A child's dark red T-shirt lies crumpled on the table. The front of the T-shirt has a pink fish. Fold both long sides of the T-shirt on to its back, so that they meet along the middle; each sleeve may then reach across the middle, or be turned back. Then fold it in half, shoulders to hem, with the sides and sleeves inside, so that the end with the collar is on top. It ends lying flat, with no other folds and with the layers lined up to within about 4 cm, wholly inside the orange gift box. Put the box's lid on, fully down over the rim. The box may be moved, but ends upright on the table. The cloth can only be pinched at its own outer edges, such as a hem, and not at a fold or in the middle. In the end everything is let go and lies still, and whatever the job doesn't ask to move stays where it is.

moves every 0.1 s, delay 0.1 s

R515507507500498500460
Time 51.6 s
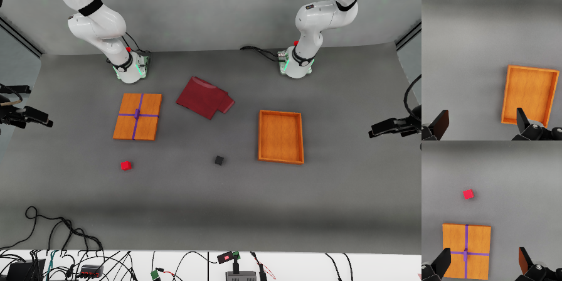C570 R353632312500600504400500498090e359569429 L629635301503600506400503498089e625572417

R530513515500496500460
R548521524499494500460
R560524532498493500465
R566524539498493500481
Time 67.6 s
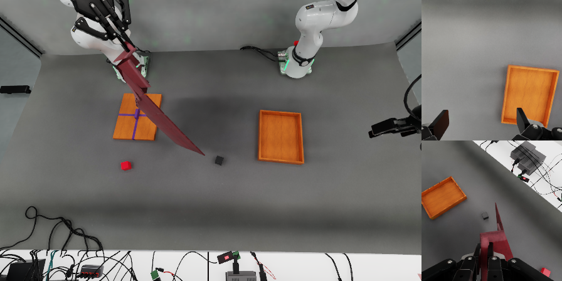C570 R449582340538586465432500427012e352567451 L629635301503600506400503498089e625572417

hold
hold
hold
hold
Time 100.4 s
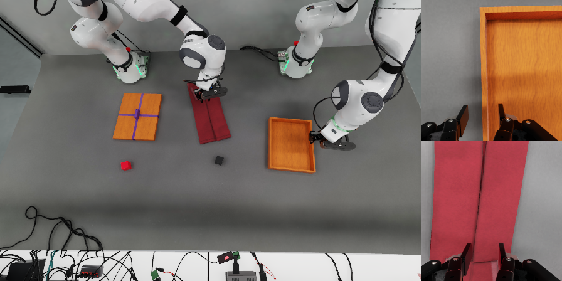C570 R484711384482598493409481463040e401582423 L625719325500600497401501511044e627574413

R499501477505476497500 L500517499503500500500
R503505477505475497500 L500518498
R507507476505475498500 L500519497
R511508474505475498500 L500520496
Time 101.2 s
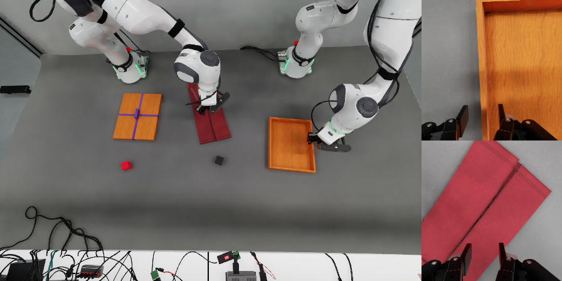C570 R486713367490599496440491421040e400586414 L625725326501600499401501512044e627576409

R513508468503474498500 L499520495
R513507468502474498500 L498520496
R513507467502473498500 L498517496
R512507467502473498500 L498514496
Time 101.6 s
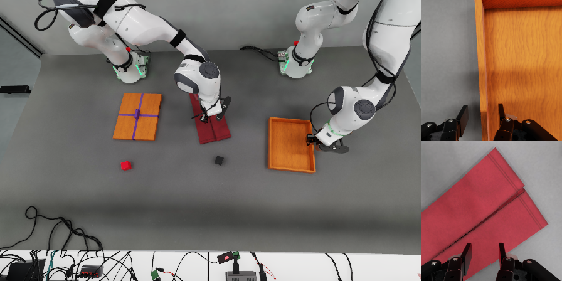C570 R488715358493600498463496407040e400590408 L625729326500600500401500513044e628578407

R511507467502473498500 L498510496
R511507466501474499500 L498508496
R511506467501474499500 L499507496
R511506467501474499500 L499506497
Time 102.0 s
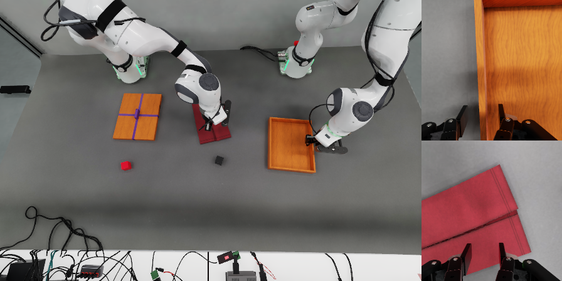C570 R491718348497600499489499401040e401596402 L625731325500600500401500512044e628579405

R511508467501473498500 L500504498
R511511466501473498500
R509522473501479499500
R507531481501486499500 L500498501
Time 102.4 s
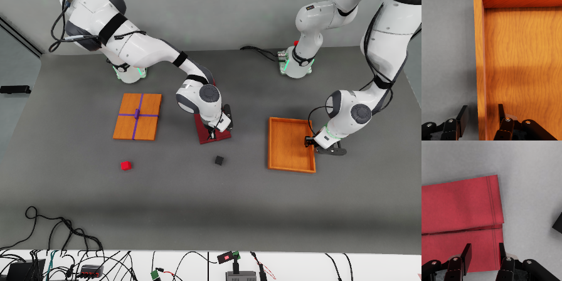C570 R494721339500600500516500401040e402603396 L625732324500600500401500511044e628580403

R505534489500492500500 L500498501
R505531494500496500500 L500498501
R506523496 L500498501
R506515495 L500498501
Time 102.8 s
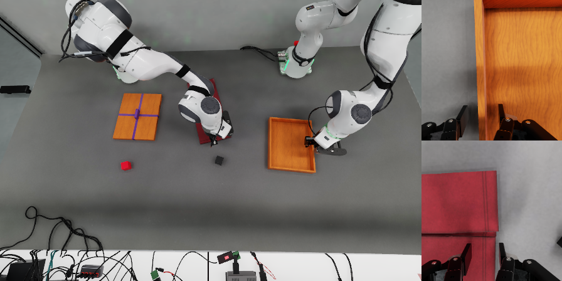C570 R494731336499600502524503403040e404610392 L625732324500600500401500511044e628580403

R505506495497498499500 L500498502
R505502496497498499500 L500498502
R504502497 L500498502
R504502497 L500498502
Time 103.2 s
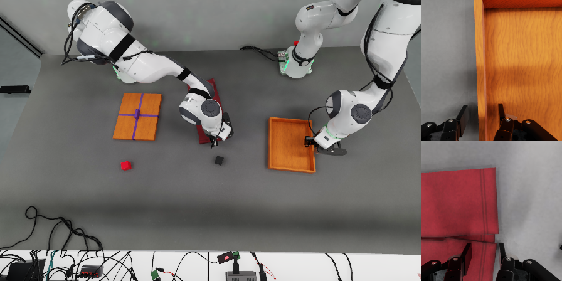C570 R494734336499600502525502403041e404612391 L625732324500600500401500511044e628580403

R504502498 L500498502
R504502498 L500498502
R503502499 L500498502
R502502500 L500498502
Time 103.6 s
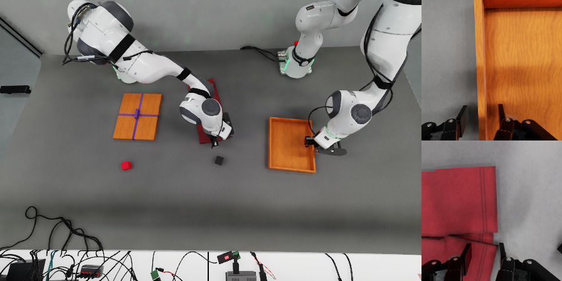C570 R495734335499600501526501404041e404612391 L625732324500600500401500511044e628580403

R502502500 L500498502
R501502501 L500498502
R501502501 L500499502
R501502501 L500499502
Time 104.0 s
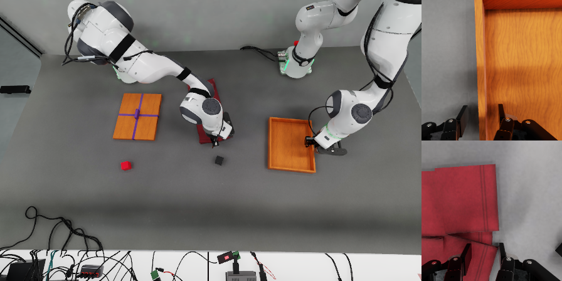C570 R495734335499600500527500404041e404612391 L625732324500600500401500511044e628580403

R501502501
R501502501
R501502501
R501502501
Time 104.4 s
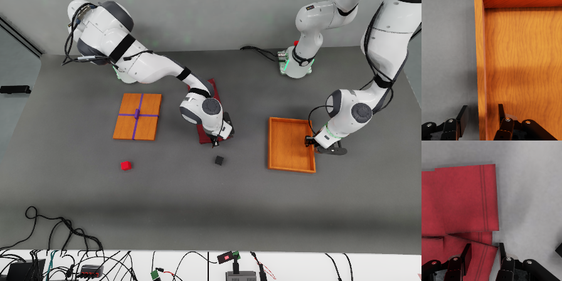C570 R495734335500600500528500404041e404612391 L625732324501600500401501511044e628579404

R500502501
R500502501501502500460 L500501500500500500460
R500502501501502500460 L500501500500500500460
R500502501501502500461 L500501500500500500460
R498504502501502501478 L500500500500500500474
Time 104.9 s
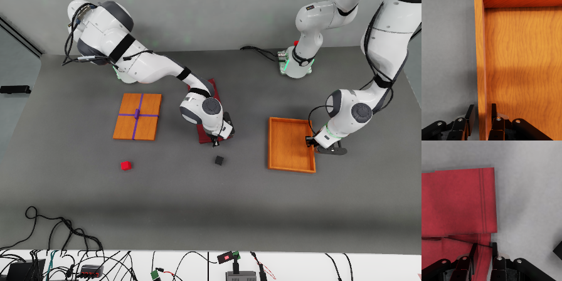C570 R496733335500600499527499404018e404612391 L625732325501600500401501511018e628579404

R497504502501502501487 L500500500500500500491
R497504502501502501487 L500500500500500500491
R497504502501502501487 L500500500500500500491
R497504502
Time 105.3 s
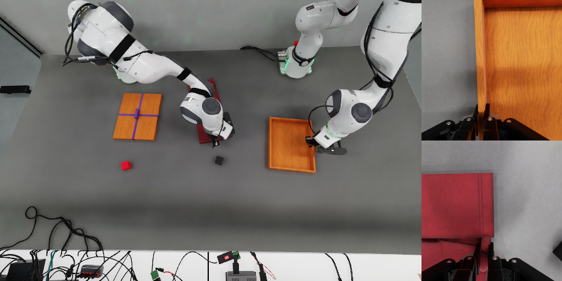C570 R496733335501600499527499404013e404612391 L625732325501600500401501511009e628579404

R497504502
R497504502
R497504502
R497504502
R497504502
R497504502
R497504502
R495488509
R493472515
R491452524
R486433531
R479421538500502503490
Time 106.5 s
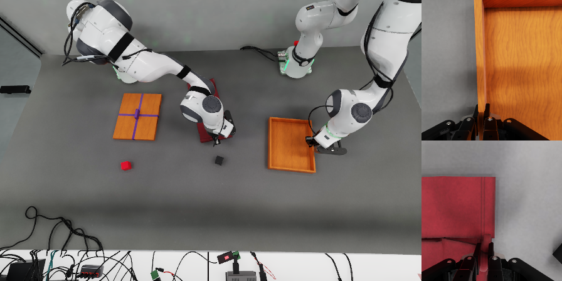C570 R498729337502600500527499404013e403610392 L625732325501600500401501511009e628579404

R473416544501502503490
R469419551501502503490
R466424554501502503490
R464430556501503503490
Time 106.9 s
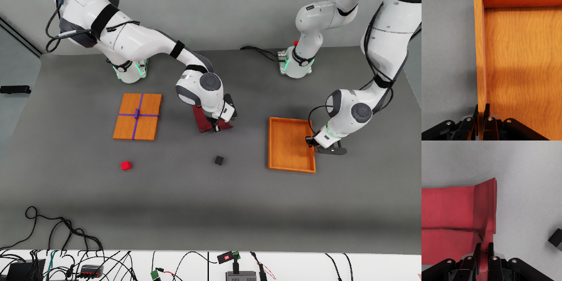C570 R497708346503600500528499404013e398596399 L625732325501600500401501511009e628579404

R463433557501503503490
R463436558501503504490 L498487500
R462438559500503504490 L496473501
R462441561500503503490 L478469509500498500491
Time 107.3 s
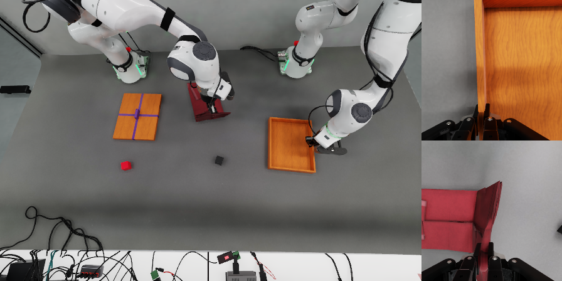C570 R493691361502600500528500404013e391583411 L625731324501600500401501511009e628579404

R462444563500503503490 L461468517501496501491
R460449565500503503490 L444475525501494501491
R460453567499502503490 L434484530501493501491
R459459568 L430490532501492501491
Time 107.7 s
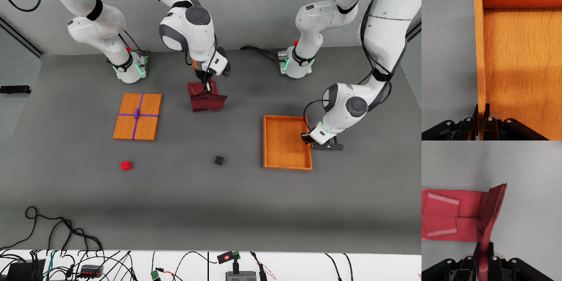C570 R489676378501600501527501404013e384573427 L615725328501600500400501508009e624575410

R459462569 L431493532501492501491
R461468562 L433494529500492501491
R464472554 L435494527499492501491
R471480536 L435493525499492501491
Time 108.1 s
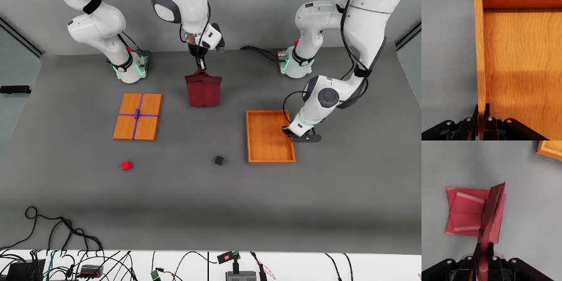C570 R483666397500600501526501404013e377568444 L594724338501600501400501501009e618573414

R477487521 L435493524499492501491
R482492511 L434493523498492501491
R485495507 L434493523498492501491
R488495505 L434493523498493501491
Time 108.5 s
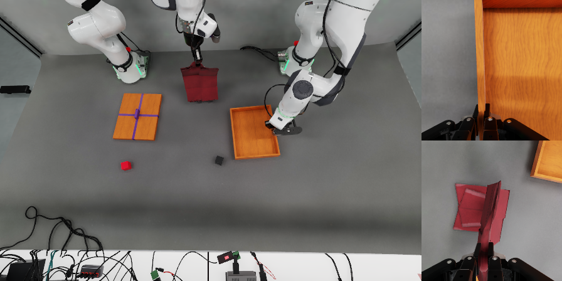C570 R479663403499600499526499404013e374567454 L573724347501600502400501493009e612573416

R491494503 L434494522499493501491
R495494502 L432494520499493501491
R498496502 L431494518499493501491
R500498502 L429496517499493500491
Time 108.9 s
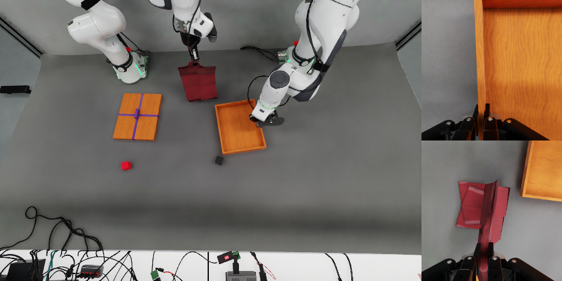C570 R476662404499600500526500403013e372567456 L555723356500600500401500485009e607573419

R501500502 L428499518500493500491
R502502501 L426502518501492500491
R502502500 L424504518502492501491
R502501499 L435512513502494501491
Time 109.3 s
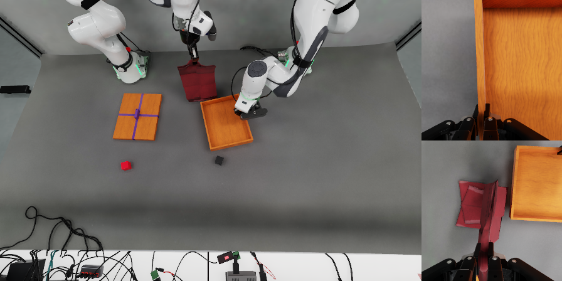C570 R476662404499600499526500403013e372567458 L535722365501600499402500478009e601574419

R502501499 L446520508502495500491
R502501500 L465526501502497500491
R502501500 L478529495502497500491
R502501500 L487526491
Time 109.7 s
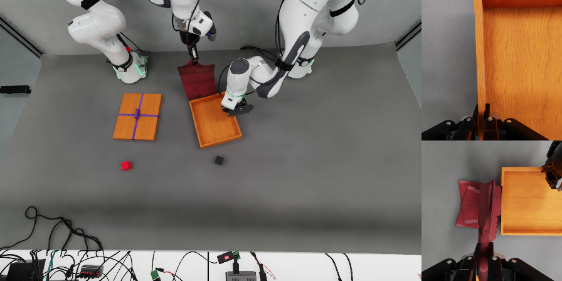C570 R476662404499600499526500403013e371567457 L522725371501600500403501474009e595578416

R502501500 L489522488
R502501500 L488514489
R502501500 L488509491
R502501500 L489507493
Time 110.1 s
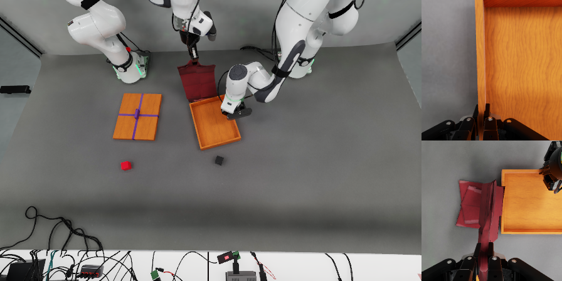C570 R476662404499600499526500403013e371567457 L522730370501600501404501473009e592581413

R502501500 L489507493
R502501500 L490506494
R502501500 L493506496
R502500499 L496504498
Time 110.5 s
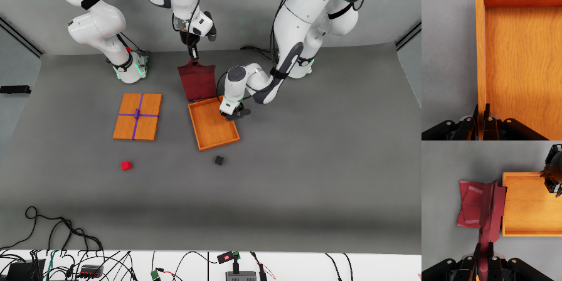C570 R476662404499600500526500403013e372567457 L520731368500600500404500473009e591582412

R502499499 L499502500
R502499499
R502498499
R502499499
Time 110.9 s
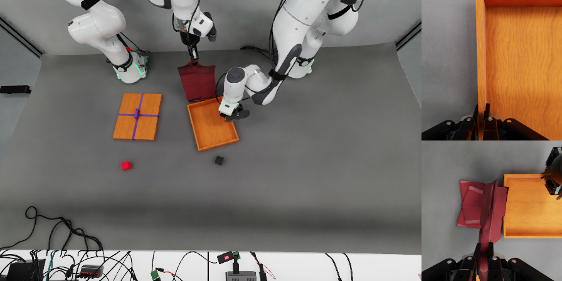C570 R476662404499600500526500403013e372567457 L519732368500600500404500473009e590583411

hold
hold
hold
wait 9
L501501501500501500521
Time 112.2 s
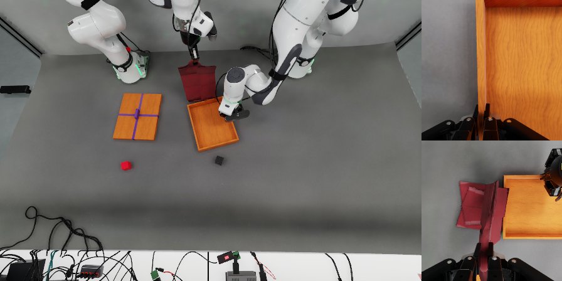C570 R476662404500600500526500403013e372567457 L519732368500600500404500473009e590583411

L501501501500501500521
L501501501500501500521
L501500500500500500510
L500497499
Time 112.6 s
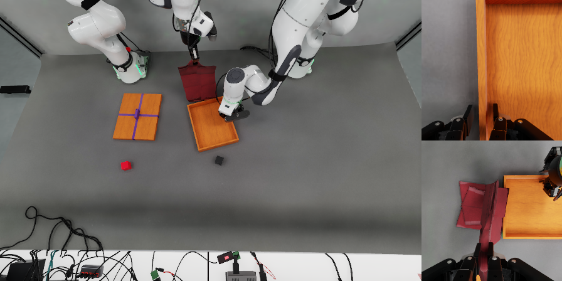C570 R476662404500600500526500403013e372567457 L519733368500600501404501473030e590583411

L500495498
L500494498
L501495498
L501495498
L501495498
L501495498
L502496499
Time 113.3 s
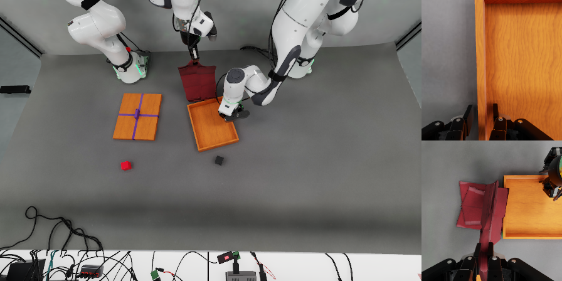C570 R476662404500600500526500403013e372567457 L519733368500600501404500473030e590584410

L502497500
L503482501
L503466502
L508453514501504499500
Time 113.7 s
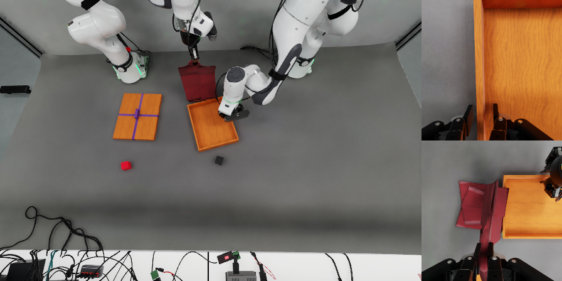C570 R476662404499600500526500404013e372567457 L519731367500600500404500473030e591582412

L512445527501507499500
L520456549502513500500
L529471565502517500500
R504510487 L536484575502520500500
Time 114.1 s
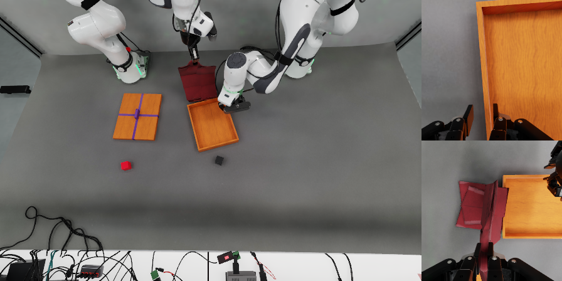C570 R476662404499600500526500403013e372567456 L520717373500600498402500481030e597575421

R507521472 L538491577502521500500
R511534456 L537492574501521501500
R514544445 L535491571501521502500
R517549439504501499490 L531490569500522502500
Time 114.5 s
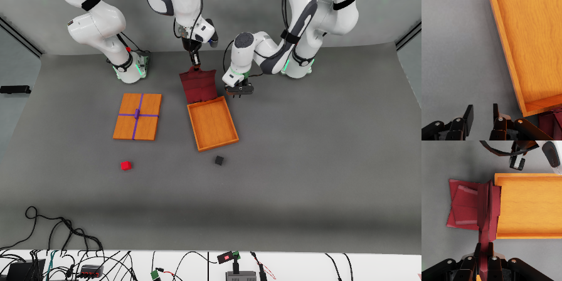C570 R477667396499600496527497404013e375568450 L529714395502600501400502503030e604568437

R520549438505501499490 L527488568499523502500
R522548439505501499490 L513488562498524503500
R523546439504500499490 L501489556499525503500
R523545440503500499490 L483491546499525503500
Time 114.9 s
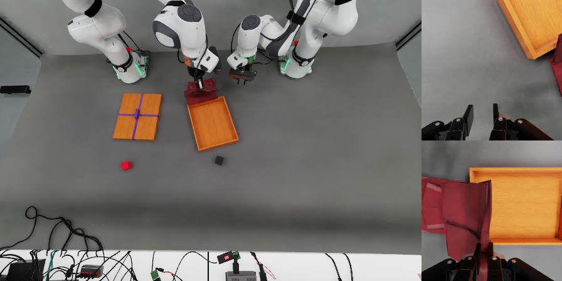C570 R481682378499600498526498404013e382572431 L536712415502600500404502526030e611566452

R523544440 L470494538501525502500
R523544440 L460497530502523501500
R524544441 L453498523502522501500
R524543441 L449502519503521500500
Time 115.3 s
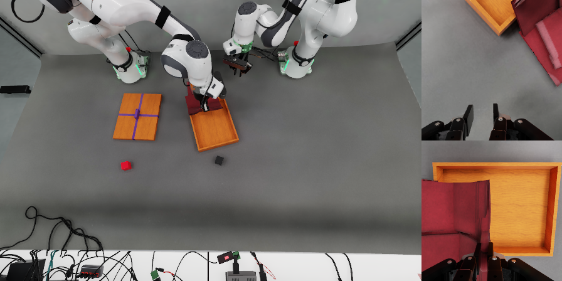C570 R486697360499600499527499404013e389582412 L530709425500600497413502549030e613566457

R524543440 L447505518505520499500
R524543440 L446508518506520498500
R523543440 L445508518506520498500
R518539456 L445508519505520498500
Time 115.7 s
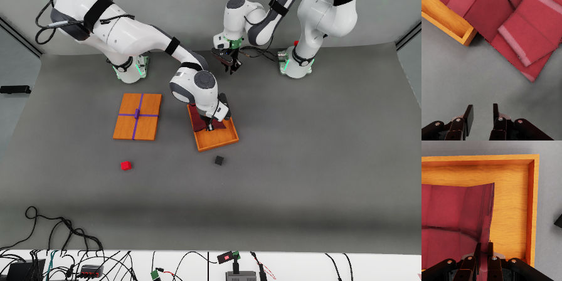C570 R491712343499600499525499403013e396595399 L517708428499600495424502565030e607566451

R513535472 L445508519505519498500
R508523486 L445507520505519498500
R506512492 L445507520505520498500
R504504493 L446507520505519498500
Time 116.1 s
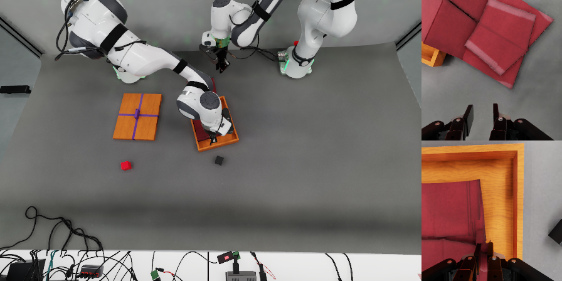C570 R494725336499600501524501403012e402607393 L503708432499600496437502578030e598569442

R502501493 L448507519504518498500
R501502493 L462508515504513498500
R501504493 L475508511504508498500
R501506493 L486508506504505498500
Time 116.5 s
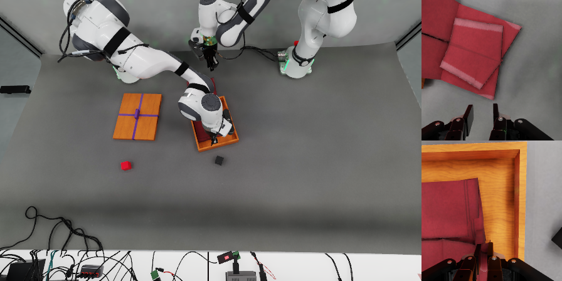C570 R494727336499600501524501403012e403609392 L491708436499600497450502586030e590573436

R502507493 L491506503503503498500
R502507493 L493505503502503499500
R502507493 L493504503502502499500
R502503493 L494505504
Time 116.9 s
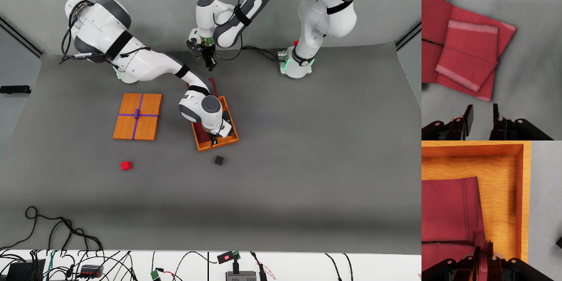C570 R494731336499600501525501403012e403610391 L490708436500600499452501587030e588575434

R502499493 L495505503
R501497493 L497504503
R501497494 L498502502
R501497495
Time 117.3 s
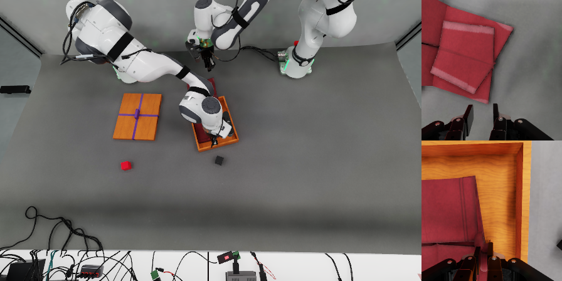C570 R494732336499600500525501403012e404611391 L488710437500600500452500588030e587576433

R501497496 L501498500
R501498498 L502497499
L502498499
L502498499
